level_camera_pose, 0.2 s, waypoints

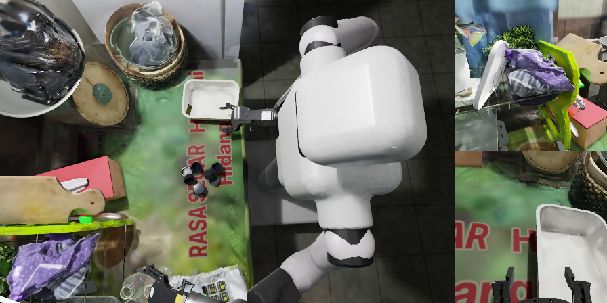R -16 975 332, -86 49 14, 5 -19 98, 70. L -223 732 -193, -94 27 20, 22 4 97, 70. Camera 1041, 0 98 21, 100 0 0
R496744333414549514505481598070 L444683202406527520522504597070

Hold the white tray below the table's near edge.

R496744333414549512504482598016
